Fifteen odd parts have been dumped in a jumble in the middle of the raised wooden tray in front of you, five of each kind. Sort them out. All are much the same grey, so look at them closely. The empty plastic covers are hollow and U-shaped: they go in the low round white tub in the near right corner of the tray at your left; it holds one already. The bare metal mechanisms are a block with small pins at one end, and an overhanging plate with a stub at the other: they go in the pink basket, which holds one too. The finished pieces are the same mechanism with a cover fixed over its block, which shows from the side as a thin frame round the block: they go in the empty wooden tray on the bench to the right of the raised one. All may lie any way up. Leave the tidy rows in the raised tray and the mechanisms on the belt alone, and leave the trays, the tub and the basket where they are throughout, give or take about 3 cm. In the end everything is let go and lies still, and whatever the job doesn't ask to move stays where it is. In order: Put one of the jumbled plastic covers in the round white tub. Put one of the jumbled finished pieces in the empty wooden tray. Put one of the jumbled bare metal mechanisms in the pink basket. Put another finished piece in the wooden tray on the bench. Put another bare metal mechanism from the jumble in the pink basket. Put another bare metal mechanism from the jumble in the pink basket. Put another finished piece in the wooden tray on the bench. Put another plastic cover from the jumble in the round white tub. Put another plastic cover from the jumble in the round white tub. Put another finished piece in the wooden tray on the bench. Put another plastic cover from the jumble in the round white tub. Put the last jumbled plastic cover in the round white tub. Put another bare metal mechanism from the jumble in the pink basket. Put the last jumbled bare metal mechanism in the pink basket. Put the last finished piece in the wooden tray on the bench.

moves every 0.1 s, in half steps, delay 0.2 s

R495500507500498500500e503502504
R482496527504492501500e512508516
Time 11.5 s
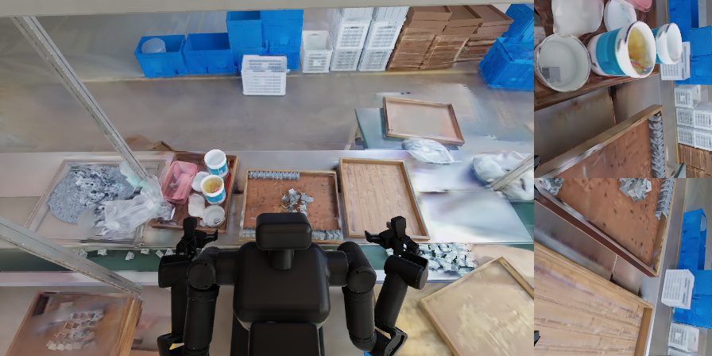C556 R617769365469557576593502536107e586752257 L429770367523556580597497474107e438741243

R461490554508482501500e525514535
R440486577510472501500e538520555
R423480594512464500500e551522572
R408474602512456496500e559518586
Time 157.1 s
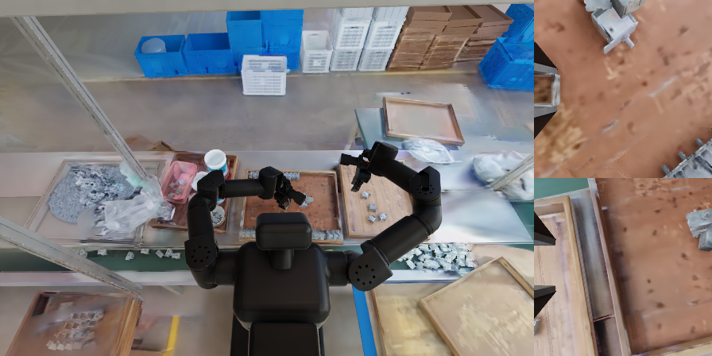C556 R604767414483598488524516596039e625678343 L521792404516599494438505422030e440712372

L488448502504494499490
L476428501508488497490
L462418501511482494490
L454420501515476492490
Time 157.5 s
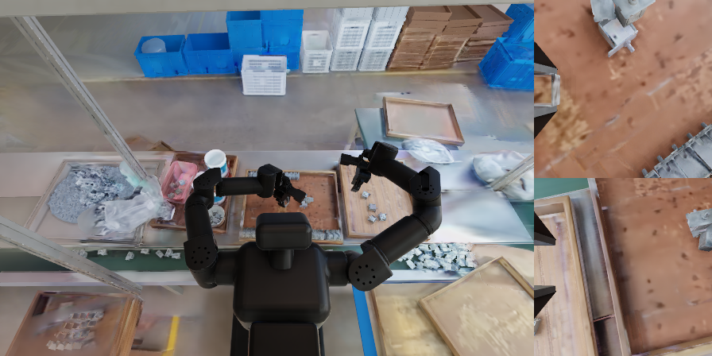C556 R604767414483598488524516596039e625678343 L519782404517599497442507419030e435708371

L451420499515476492490
L451420497515476492490
L474450500509486495490
L494482499
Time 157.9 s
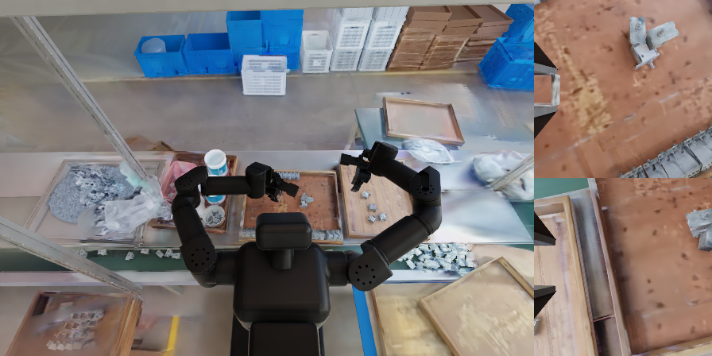C556 R604767414483598488524516596039e625678343 L508767404521597510459518411030e425703369

hold
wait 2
L490498503e493496497
L466498513502498502490e476494489
L429500524505496505490e452490475
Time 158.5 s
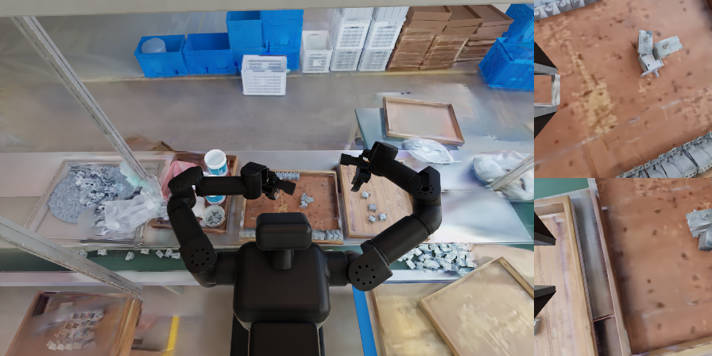C556 R604767414483598488524516596039e625678343 L507764404522597512460520411030e419701366

L395500531505494507490e432486459
L367498531503494508490e417484445
L346496524503492510490e409484428
L332496512504490512490e409484414
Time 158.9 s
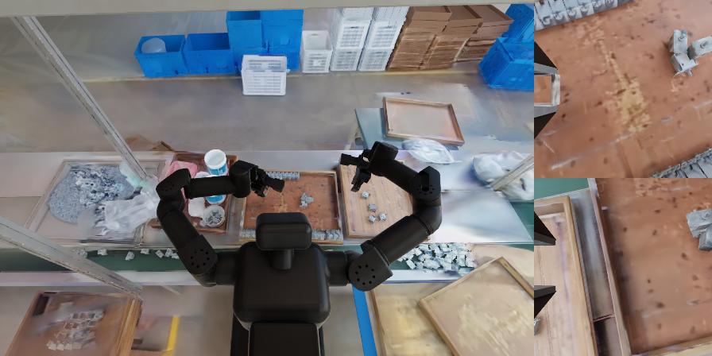C556 R604767414483598488524516596039e625678343 L487764410518597515461521410030e408699358

L327496495502490512490e413486401
L329496480502490512490e420490392
L339498465499492510490e431494387
L356502452497492508490e446498389
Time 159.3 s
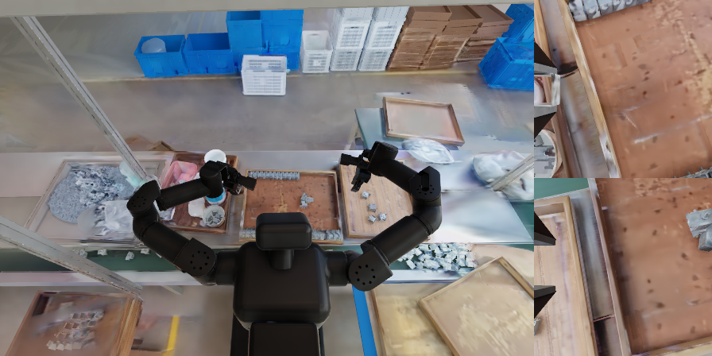C556 R604767414483598488524516596039e625678343 L452763410508598518465520408030e391697340

L376504449497492508490e459500399
L402506451497494507490e474502415
L430504460497494505490e482504434
L458502474e490502461
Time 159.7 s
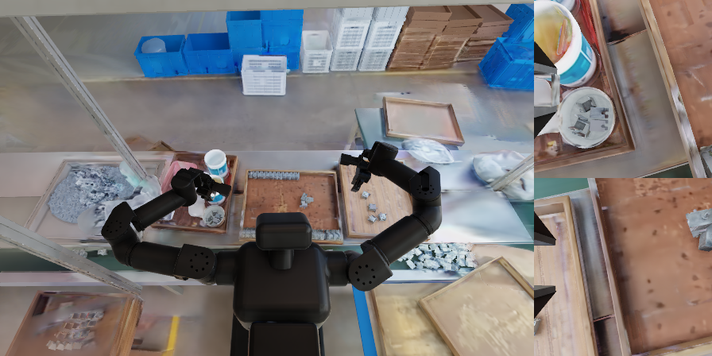C556 R604767414483598488524516596039e625678343 L426763400502599516469516406030e381696321

L484502490e498500484
L497502496
hold
hold
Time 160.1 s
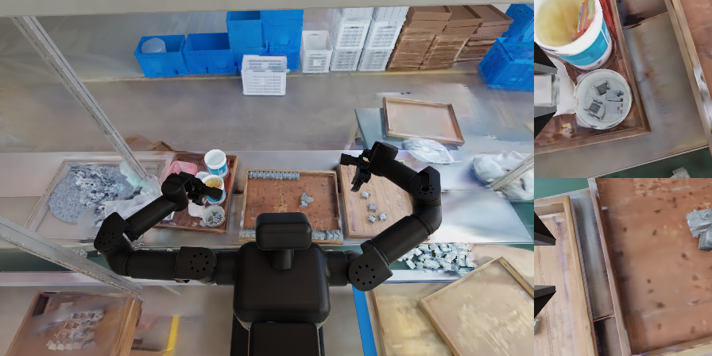C556 R604767414483598488524516596039e625678343 L421764397501599515470515406030e380697314

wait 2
L498512500
L500524500
L500532498
L500534498
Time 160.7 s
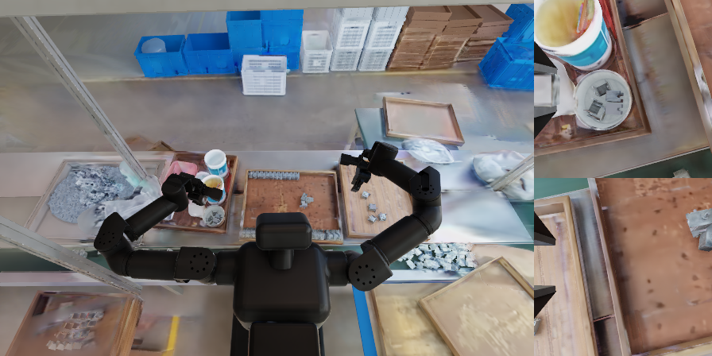C556 R604767414483598488524516596039e625678343 L421765397501599516470516406030e380697314

L500534498
L499534496
L500532498
L500528498
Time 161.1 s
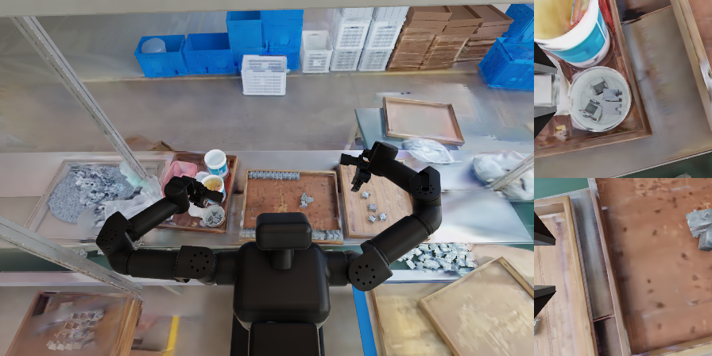C556 R604767414483598488524516596039e625678343 L421772397501599516470516406030e380698315

L502528498
L502530498
L499532496
L499534496
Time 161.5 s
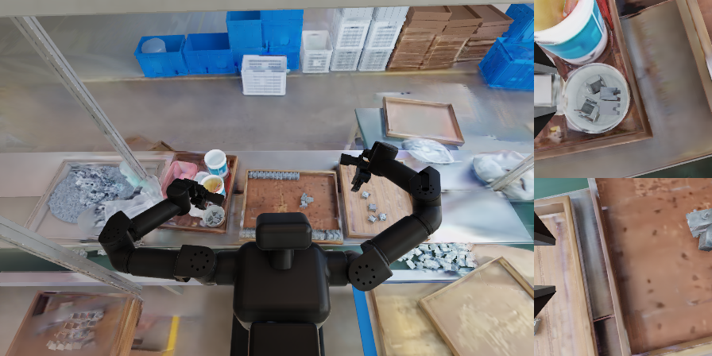C556 R604767414483598488524516596039e625678343 L421777397501599516470515406030e380698316

L499534496
L500534498
L500532498
L501528496
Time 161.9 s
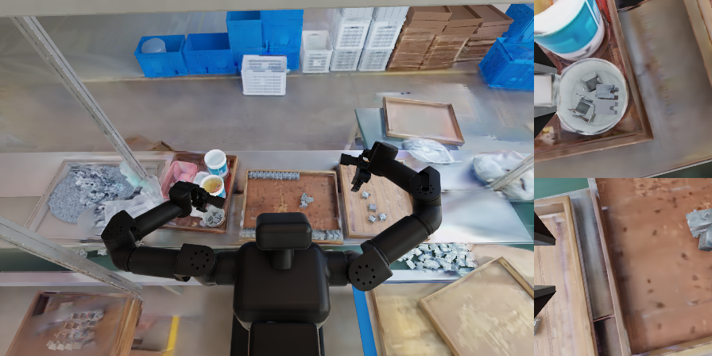C556 R604767414483598488524516596039e625678343 L421783397501599516470516406030e381699318

L501528496
L500530498
L500532498
L499534496
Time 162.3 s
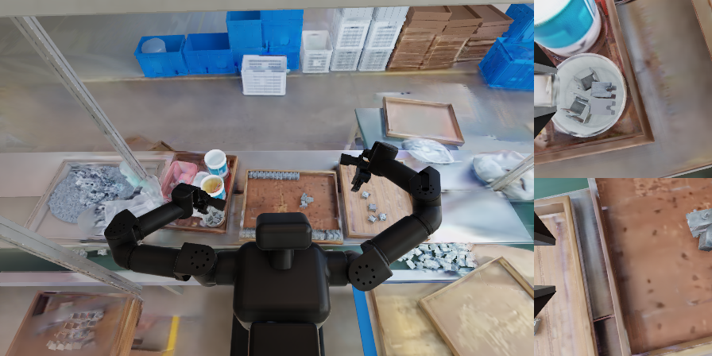C556 R604767414483598488524516596039e625678343 L421788397501599516470515406030e381700320

L501534496
L499534496
L499532496
L501528496
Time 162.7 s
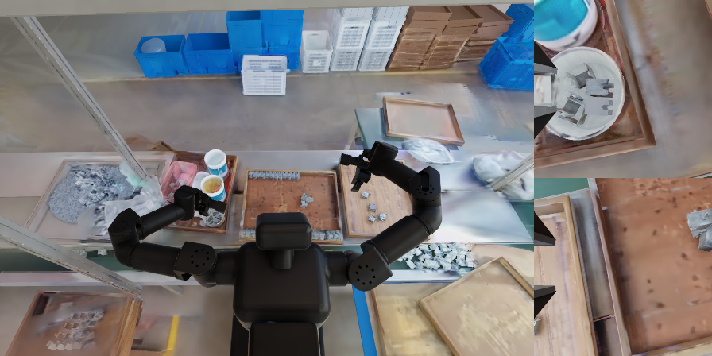C556 R604767414483598488524516596039e625678343 L421794397500599516470516406030e382702322

L503528495
L501532496
L499534494
L501530494
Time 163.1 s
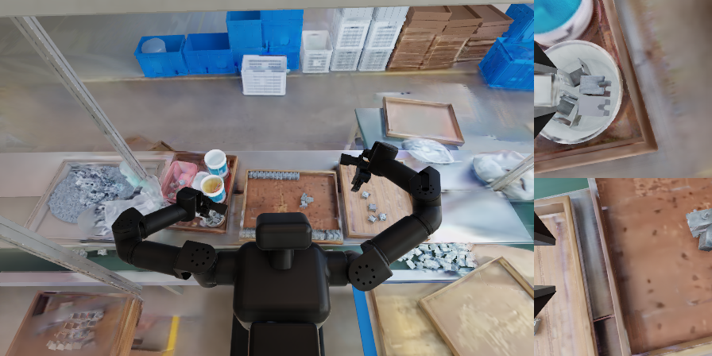C556 R604767414483598488524516596039e625678343 L421800397500599516470516406030e383703324

L501526496
L501526496
L501518496498500500514
L501510496498500500510
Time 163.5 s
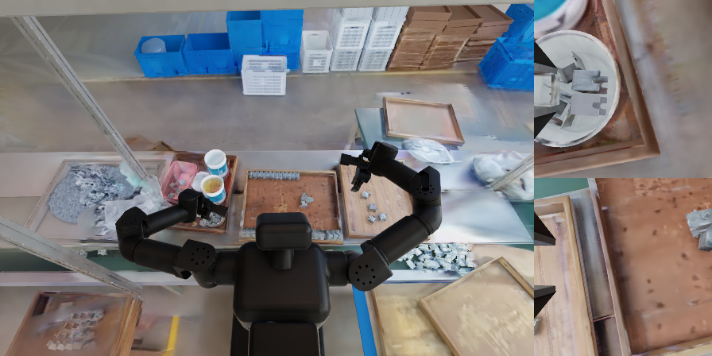C556 R604767414483598488524516596039e625678343 L421805397500599516470516406030e384704326

L502504498500500500507
L502504498
L501474494
L501444490
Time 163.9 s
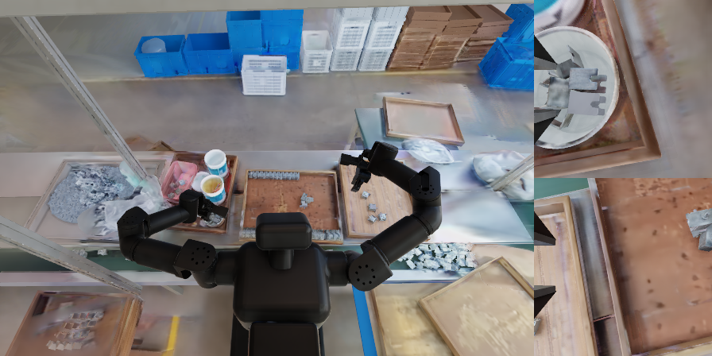C556 R604767414483598488524516596039e625678343 L421806397500599516470516406039e384704325

L500422502
L501420508
L501420508
L503420508
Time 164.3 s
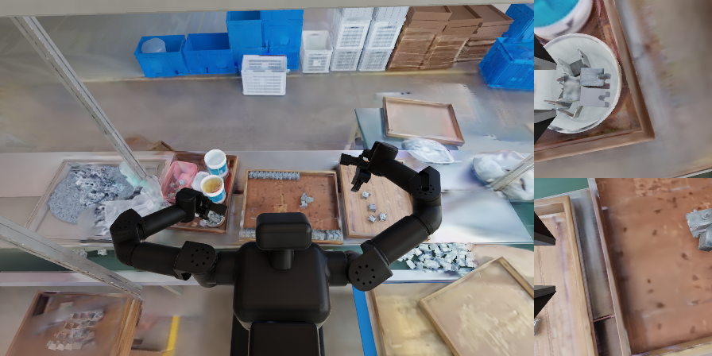C556 R604767414483598488524516596039e625678343 L421793395500599514470514406039e382701321

L512416516500508500500
L524412525496518503500
L531422536494522503500
L536434539494524503500
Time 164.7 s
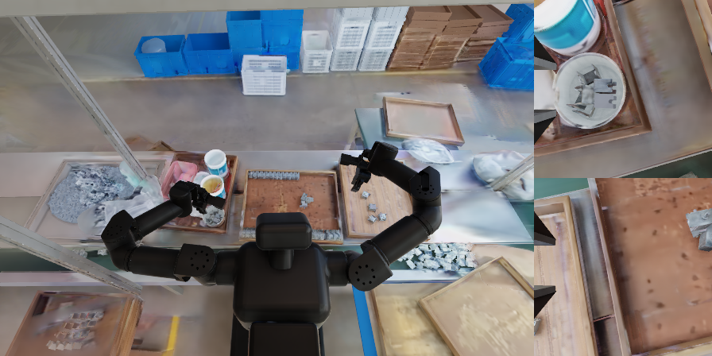C556 R604767414483598488524516596039e625678343 L423777396500599512464511407039e381698320

L536440537493526505500
L536440537493526505500
L520464527498514502500
L506486513
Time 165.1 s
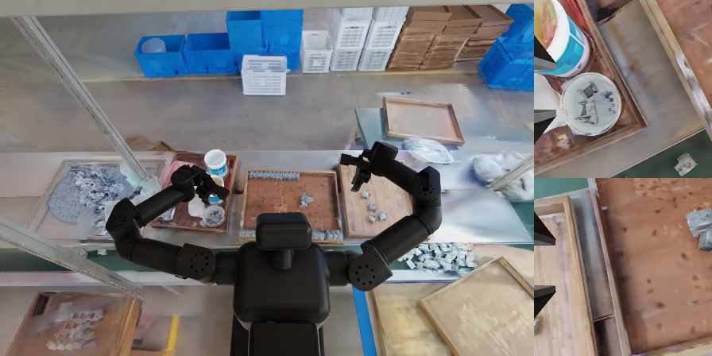C556 R604767414483598488524516596039e625678343 L430765403498600505447503415039e384696328

hold
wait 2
L509498507e503500508
L533500521503498492500e511500523
L570502540504494483500e523502545
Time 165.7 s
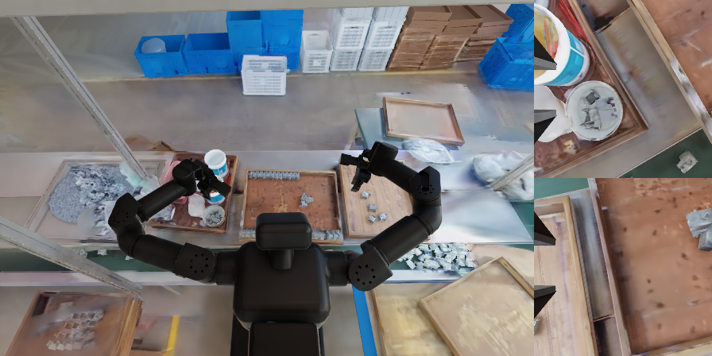C556 R604767414483598488524516596039e625678343 L431763405498600506446504416039e386695333

L601506558507490479500e536504566
L635508567508488475500e552508579
L657512566506486473500e567516589
L679514563504484469500e582524593
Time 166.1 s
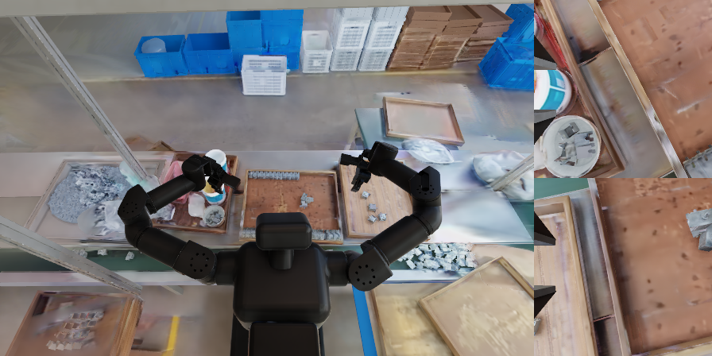C556 R604767414483598488524516596039e625678343 L452764416513598512454517413039e393696343

L693520551502482469500e596530591
L701524534500478470500e609538583
L703530509494478473500e619544572
L694534486489478479500e626546559
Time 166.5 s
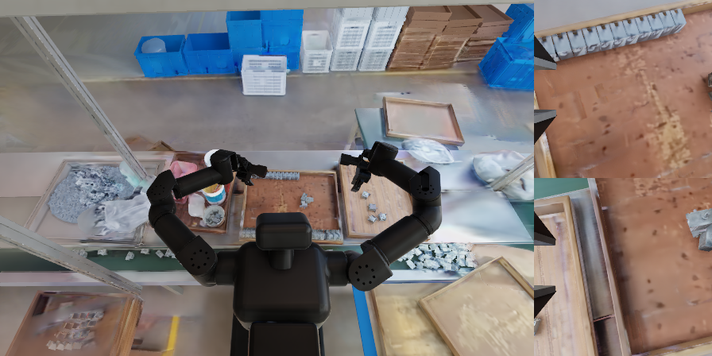C556 R604767414483598488524516596039e625678343 L490767428533593518474528408039e412701361

L683536464488480484500e628546544
L668536444486482488500e621544529
L645534429483484492500e613542516
L622528424483488496500e600536506
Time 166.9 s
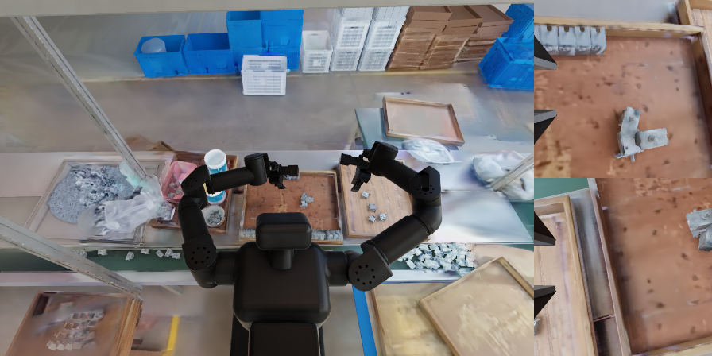C556 R604767414483598488524516596039e625678343 L528774423541590517492522403039e436709371

L595522430486492498500e583528498
L568514442490496499500e560520495
L537508464494498499500e534512497
L516504484e514506498
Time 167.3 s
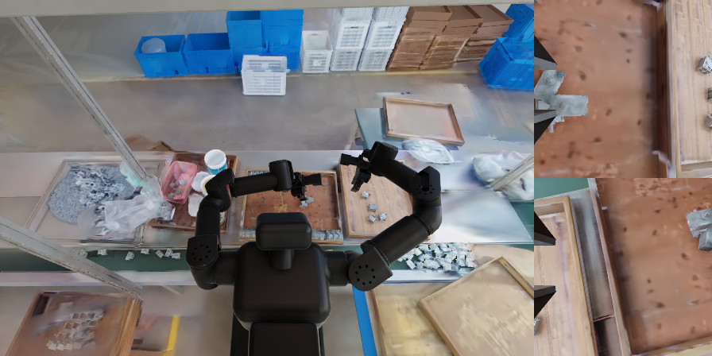C556 R604767414483598488524516596039e625678343 L548779409541591512499513401039e453715372

L502502498
hold
hold
hold
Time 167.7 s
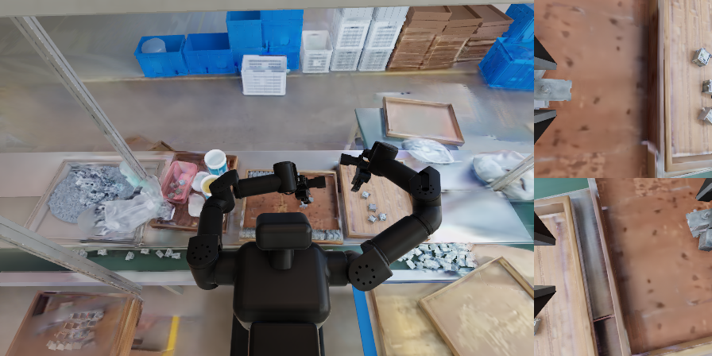C556 R604767414483598488524516596039e625678343 L549779407541590511499512401039e457716372

L506508499492504501495
L510518501484506502495
L507522509492504501500
L507526509
L510528501
L512530496
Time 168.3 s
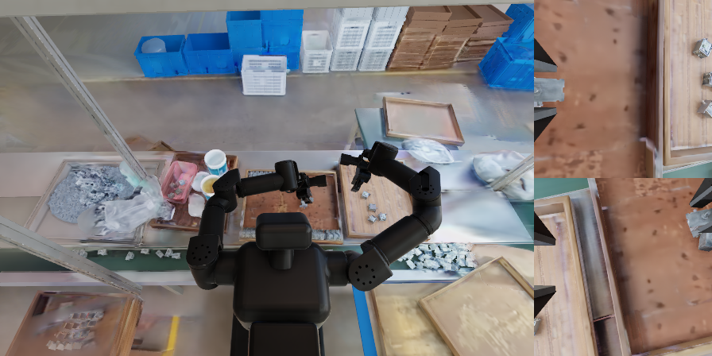C556 R604767414483598488524516596039e625678343 L552783408542591504497506400035e459715372

L506520499500500502475
L502510500500500502475
L500504500500500500484
L498504500500500500489
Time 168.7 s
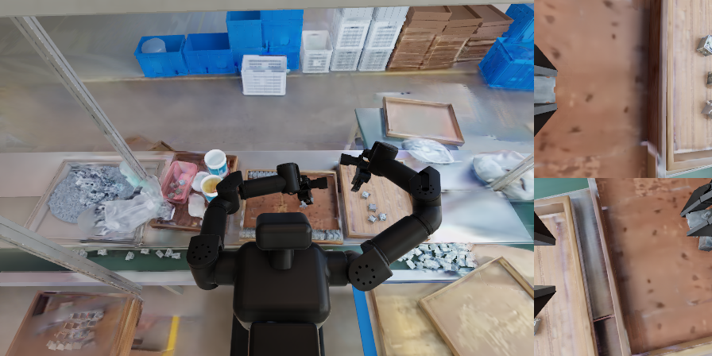C556 R604767414483598488524516596039e625678343 L553786407541591503496505400021e461717371

L498502500500500500489
L498502500500500500489
L498492500
L498482500
L500472502
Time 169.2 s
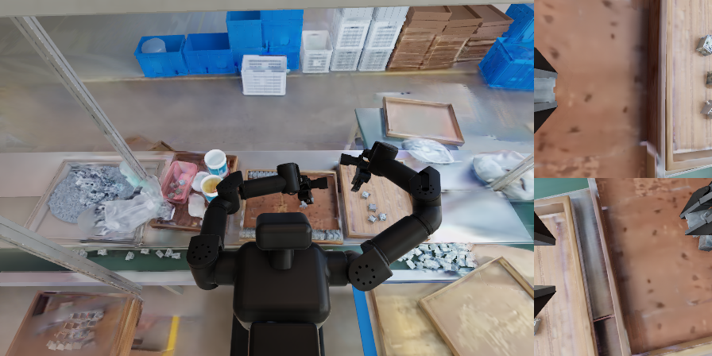C556 R604767414483598488524516596039e625678343 L553786407541591503496505400021e461716371

L502466502
L491446505504494501490
L479426509507486503490
L474422514508484501490
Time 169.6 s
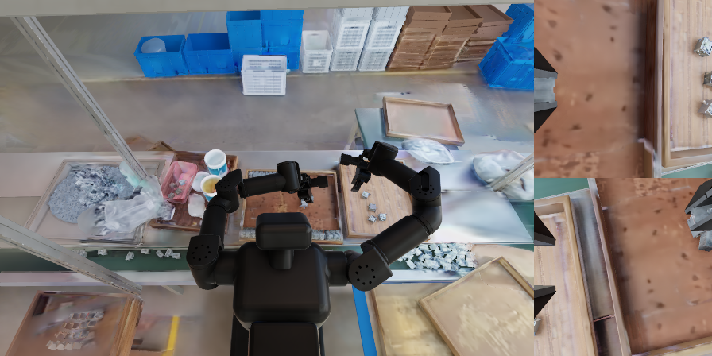C556 R604767414483598488524516596039e625678343 L551780407539592505499506400021e460714372

L471432512508482501490
L485460506504490501490e491480505
L502484498e497482505
L499494504
